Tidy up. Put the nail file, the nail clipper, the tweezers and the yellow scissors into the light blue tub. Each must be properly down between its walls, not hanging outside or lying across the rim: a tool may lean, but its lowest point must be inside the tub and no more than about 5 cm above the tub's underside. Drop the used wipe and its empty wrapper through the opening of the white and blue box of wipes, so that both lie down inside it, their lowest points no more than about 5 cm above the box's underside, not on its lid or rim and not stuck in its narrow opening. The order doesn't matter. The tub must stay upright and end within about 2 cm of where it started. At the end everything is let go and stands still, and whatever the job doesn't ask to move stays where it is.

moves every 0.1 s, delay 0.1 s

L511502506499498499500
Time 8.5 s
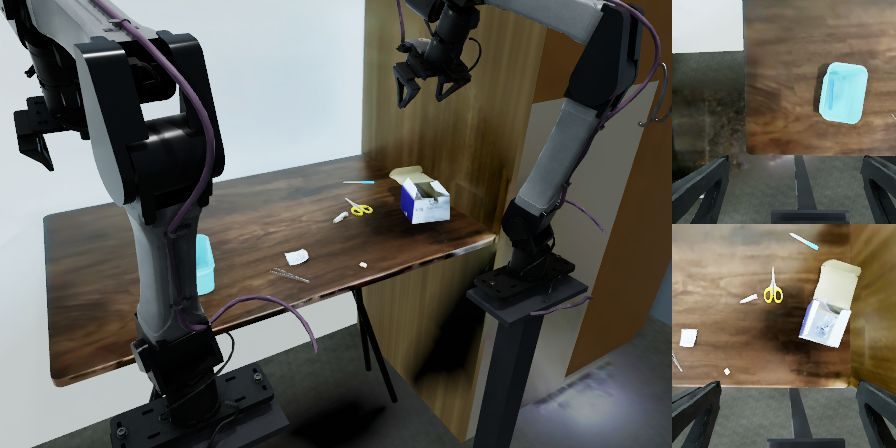C528 R540560490481590539589499546090 L412561417482590539587496549090

L523504512499497498500
L533510517498495497492
L535513517498491497492
L531513515498488497500
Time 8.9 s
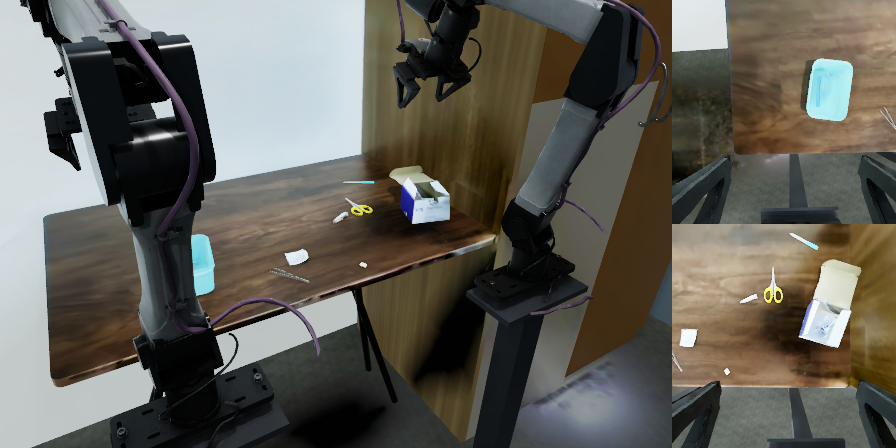C528 R540560490481590539589499546090 L423564423486592536588495547082

L528514514499485497494
L526517514499484497494
L527521516498484497500
L517516512498487498500
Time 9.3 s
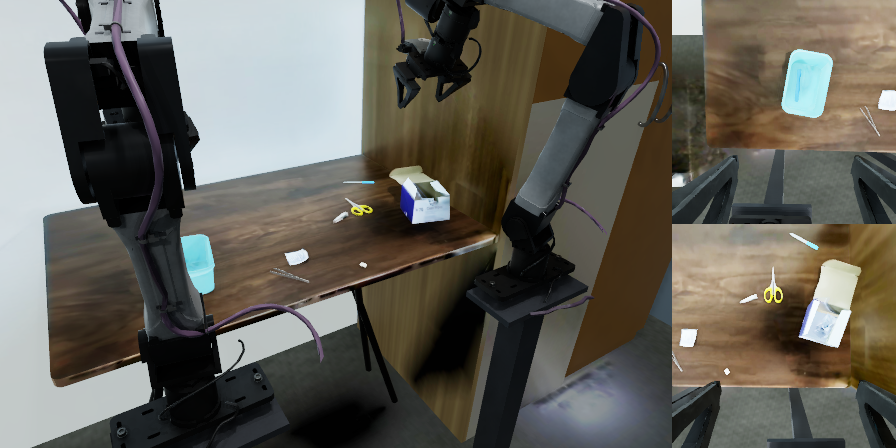C528 R540560490481590539589499546090 L433569427486593534585493553077

L516517512498486498493
L518519512498486498493
L525524514497486498500
L519519511498489499500
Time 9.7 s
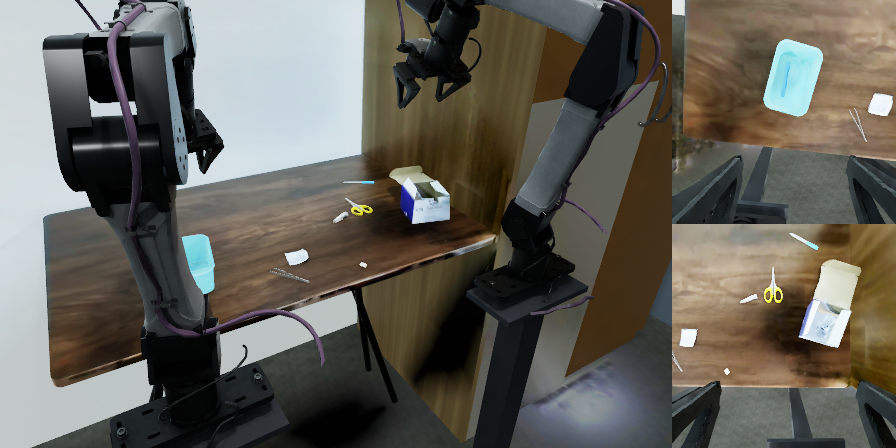C528 R540560490481590539589499546090 L441575432486595530579493560071

L517519511498487499493
L518520512498486499493
L523526514497486498500
L517522510497489499500
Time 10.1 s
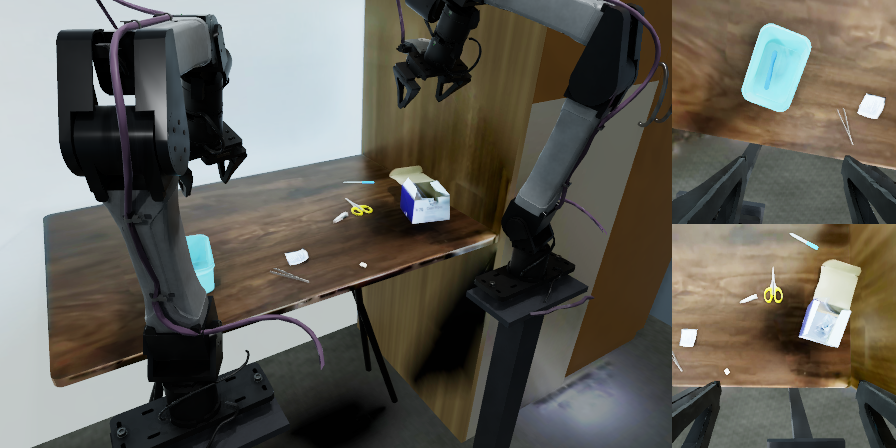C528 R540560490481590539589499546090 L448581437486596526574492567064

L516522509498488499492
L518522511498487499492
L523528513497487499500
L518523509497490500500
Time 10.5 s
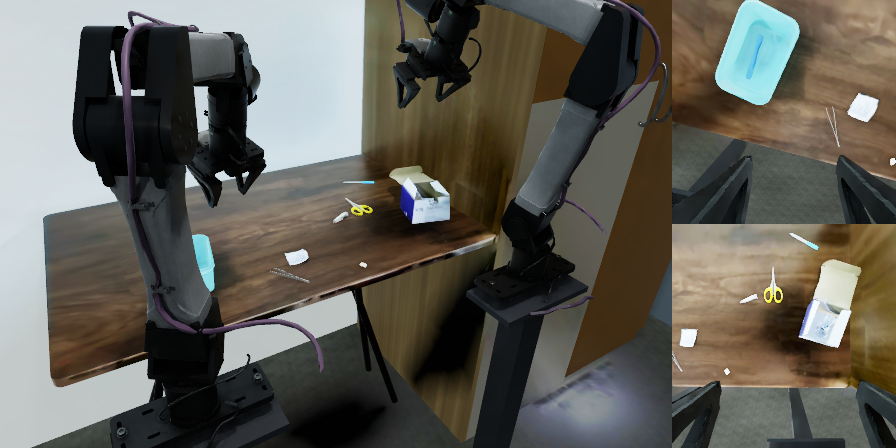C528 R540560490481590539589499546090 L455589441487597522567492573057

L516523509497489500494
L517524509497488500494
L521530512496488500500
L516522509497491500500
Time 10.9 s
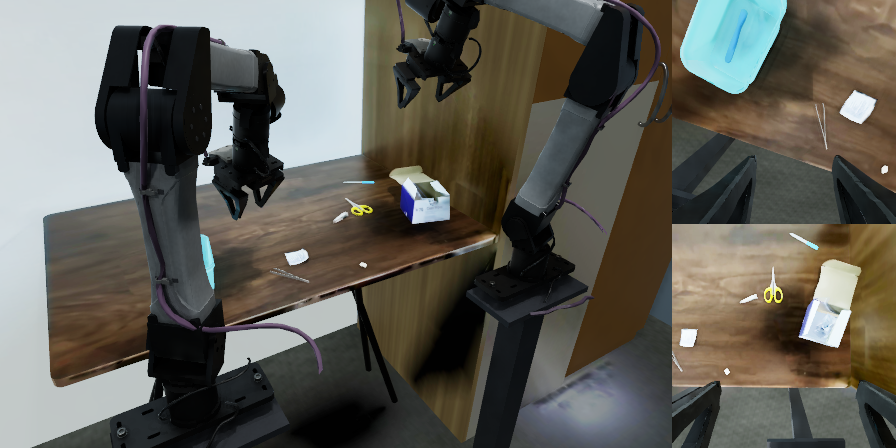C528 R540560490481590539589499546090 L462597444487598517561494579051

L516521510498490500493
L517521512499490499493
L522528514498489499500
L517522510498492500500
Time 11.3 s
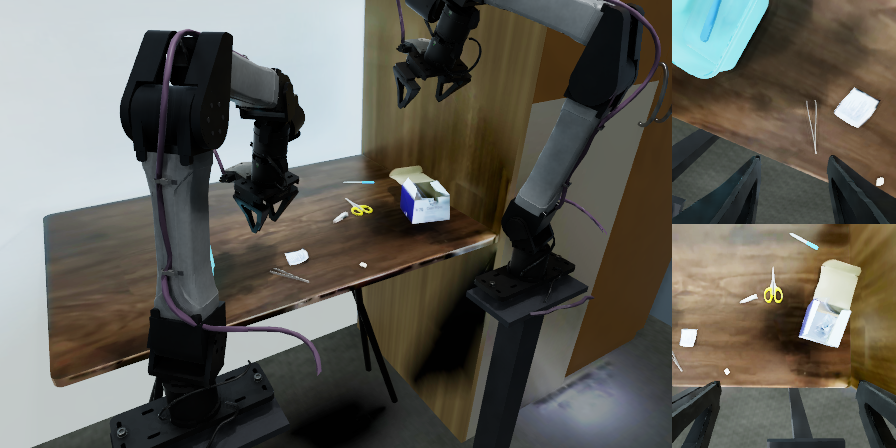C528 R540560490481590539589499546090 L468606448487598514555496584045

L515521509499492499500
L512519508499492499500
L512522508498493499500
L513522506497494499500
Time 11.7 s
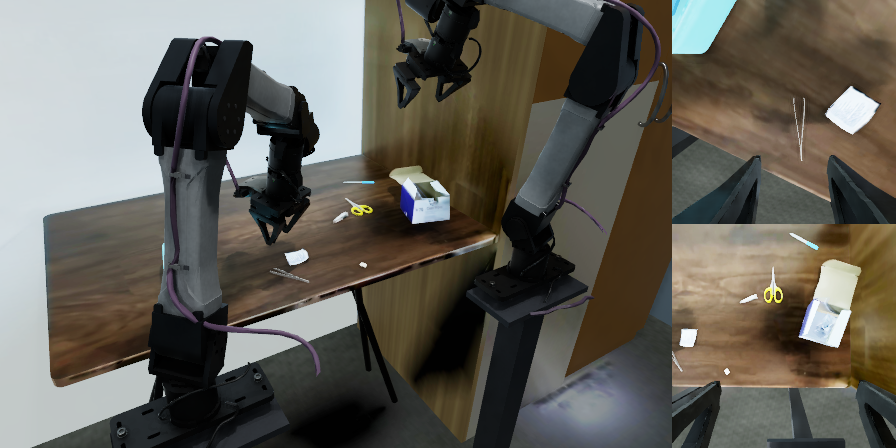C528 R540560490481590539589499546090 L472614451487598512549496587045

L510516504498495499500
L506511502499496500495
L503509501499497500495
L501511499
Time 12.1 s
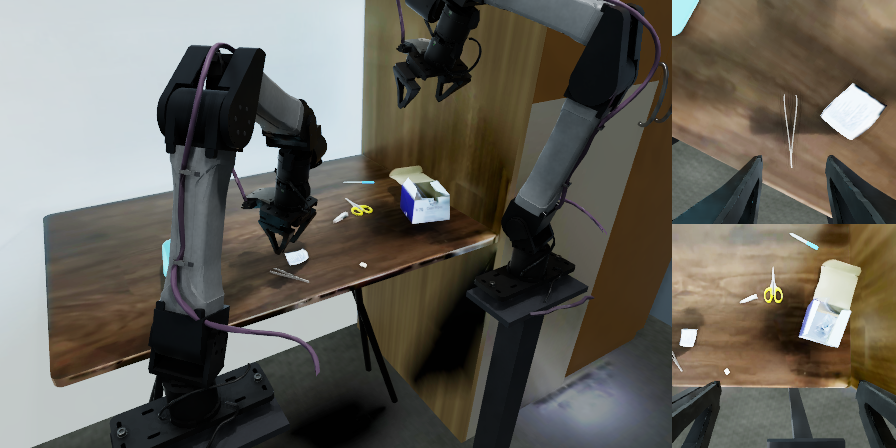C528 R540560490481590539589499546090 L475620453488599511546496589042

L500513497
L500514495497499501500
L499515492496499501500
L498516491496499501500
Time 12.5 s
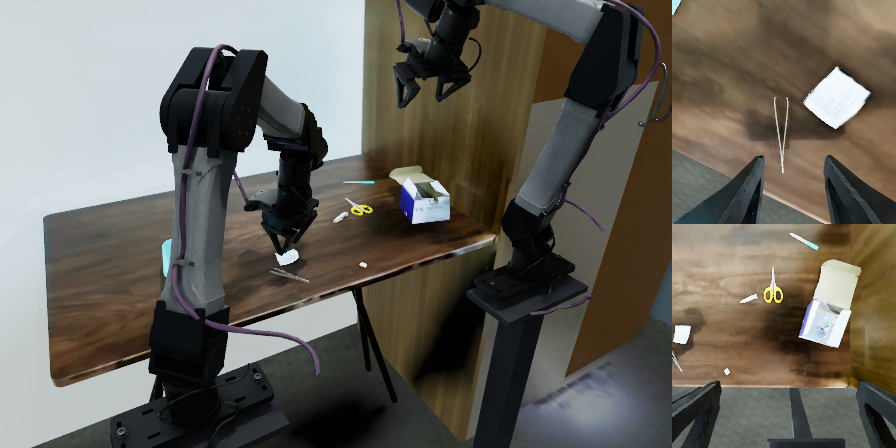C528 R540560490481590539589499546090 L476622454488599513545494589040

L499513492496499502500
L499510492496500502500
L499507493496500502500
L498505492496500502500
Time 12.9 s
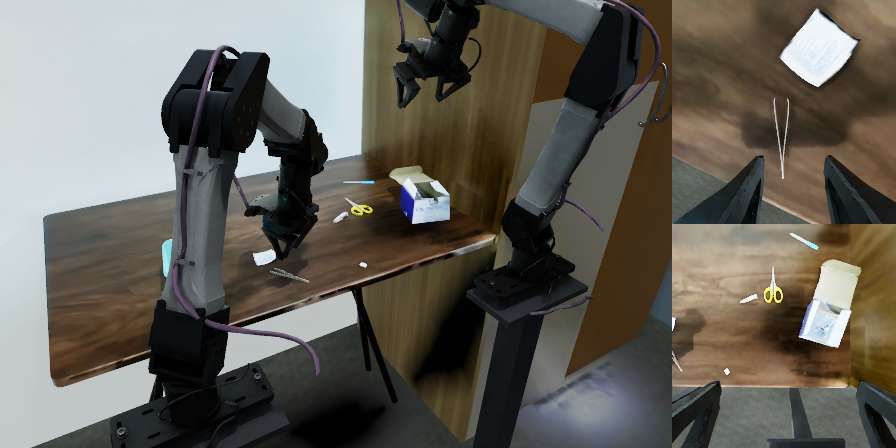C528 R540560490481590539589499546090 L476624454489599513545493589040

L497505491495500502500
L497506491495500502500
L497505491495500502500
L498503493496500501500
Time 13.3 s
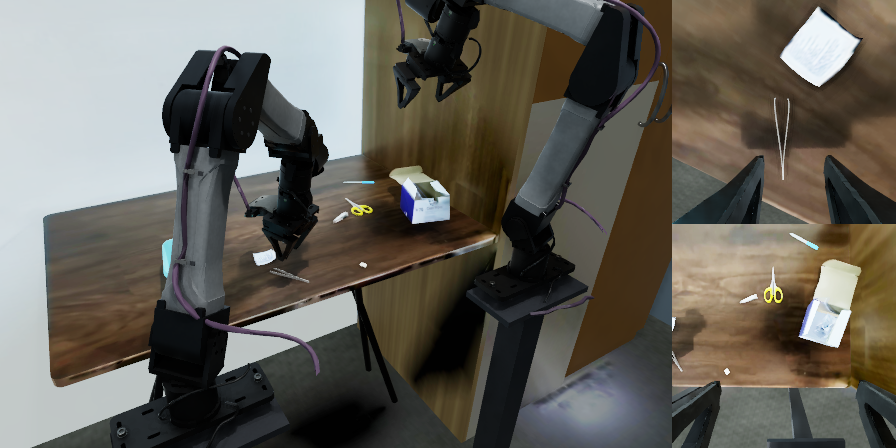C528 R540560490481590539589499546090 L476625454488599512545495589040

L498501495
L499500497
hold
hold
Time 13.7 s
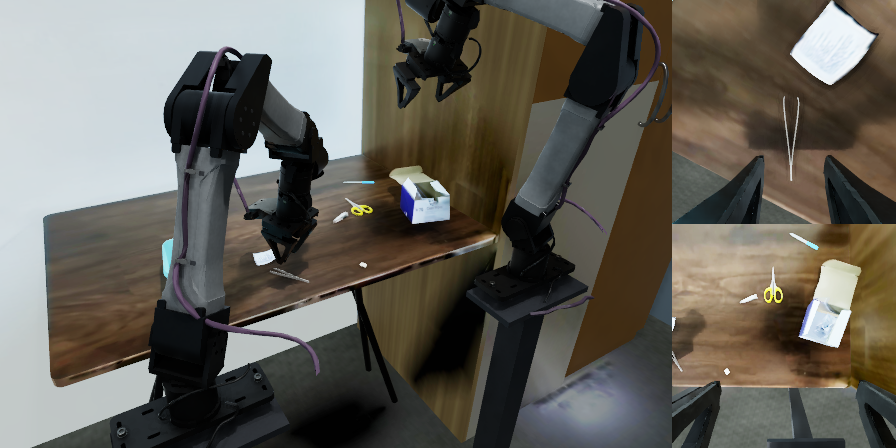C528 R540560490481590539589499546090 L475625452487599509545498589040

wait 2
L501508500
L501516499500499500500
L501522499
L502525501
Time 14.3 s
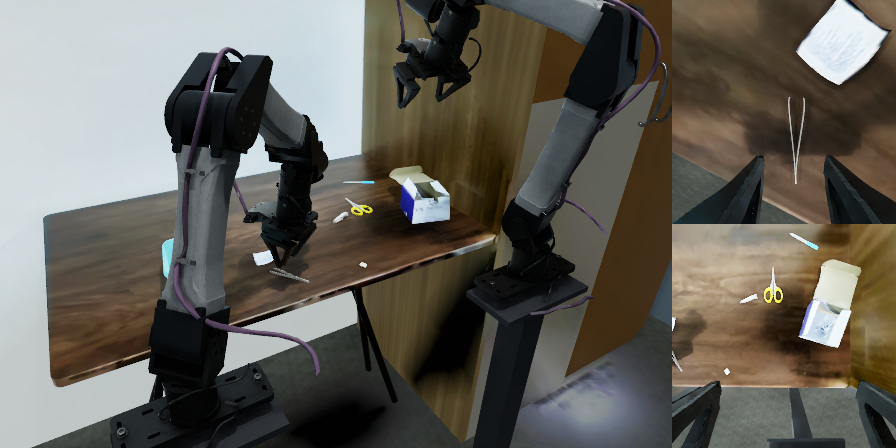C528 R540560490481590539589499546090 L475628451487599507545499589040

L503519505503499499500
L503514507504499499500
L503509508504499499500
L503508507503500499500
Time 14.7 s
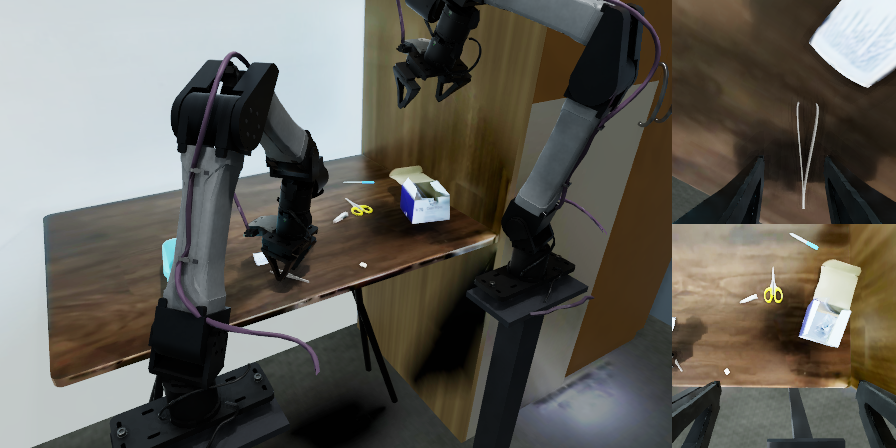C528 R540560490481590539589499546090 L475634450486599506544500590040

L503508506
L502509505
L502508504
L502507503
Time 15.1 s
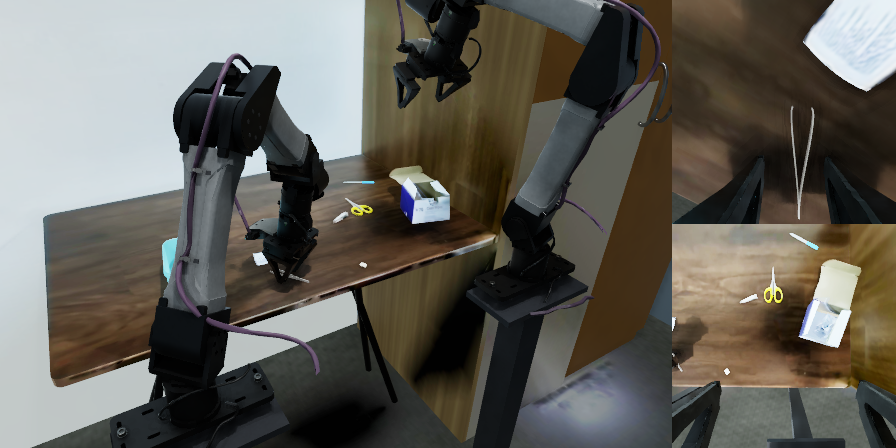C528 R540560490481590539589499546090 L475636451487599507544499590040

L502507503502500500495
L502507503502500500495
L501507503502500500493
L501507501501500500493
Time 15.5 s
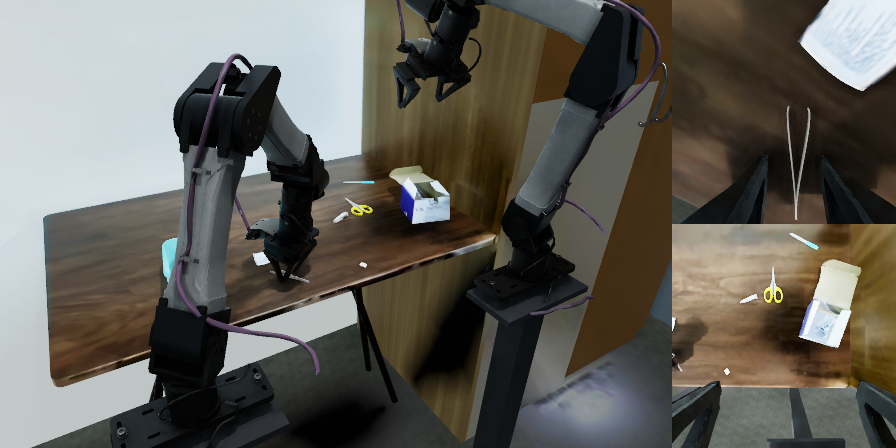C528 R540560490481590539589499546090 L475636452487599508544498590034

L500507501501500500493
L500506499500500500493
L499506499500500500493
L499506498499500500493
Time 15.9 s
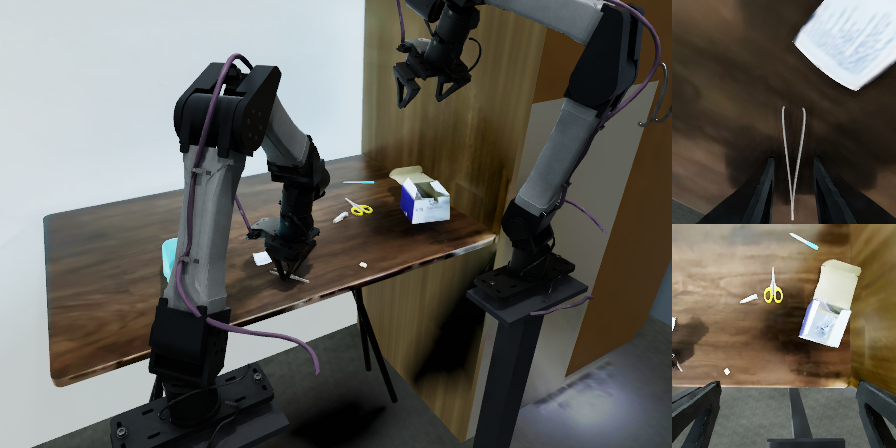C528 R540560490481590539589499546090 L475636452487599509544497590025

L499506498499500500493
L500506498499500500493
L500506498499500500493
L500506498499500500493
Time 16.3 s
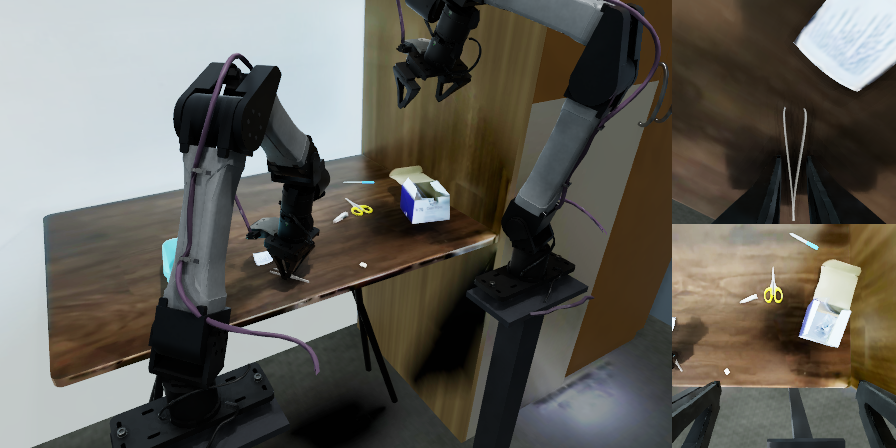C528 R540560490481590539589499546090 L475636452486599509544497590016

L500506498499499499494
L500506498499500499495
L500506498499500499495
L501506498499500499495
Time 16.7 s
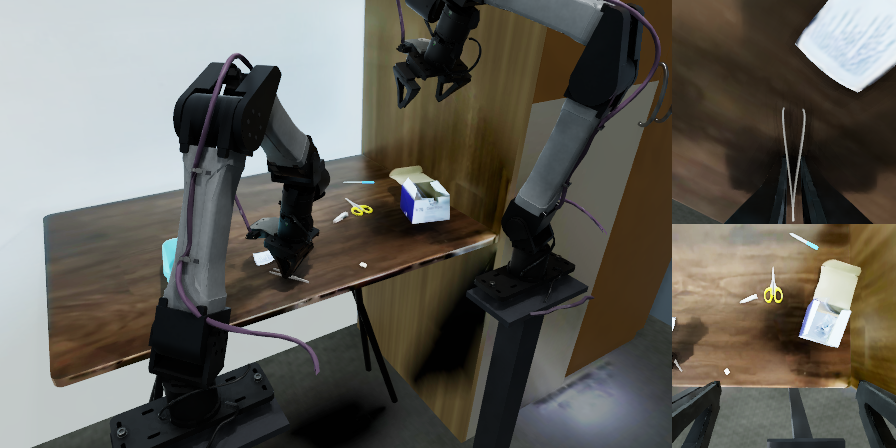C528 R540560490481590539589499546090 L475636452486599510544498590009

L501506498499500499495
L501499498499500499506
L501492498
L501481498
